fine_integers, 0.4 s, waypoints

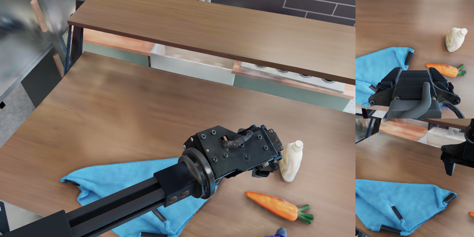R 264 -140 140, 37 7 -93, 16 -99 -2, 52. Camera 14 -137 556, 57 22 -79, 36 -93 0
26425,-14045,13979,-30306,-2318,-5859,5246

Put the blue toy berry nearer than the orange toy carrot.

27847,-9853,17132,-30438,-2983,-5759,5312
